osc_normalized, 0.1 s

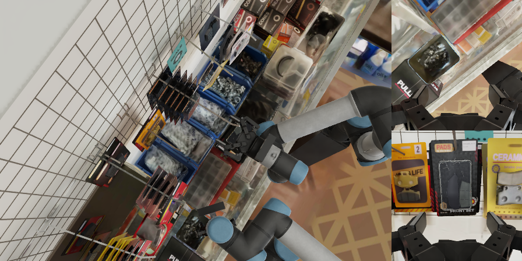R 431 112 517, 100 1 4, 0 -100 1, 85. L 282 402 321, 0 0 -100, -66 -75 0, 85. Camera 353 417 1774, 12 -19 -97, -85 -53 0

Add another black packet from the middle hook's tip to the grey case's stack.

[0.115, -0.004, 0.021, -0.006, 0.001, 0.000, -1.00, 0.000, 0.000, 0.000, 0.000, 0.000, 0.000, -1.00]
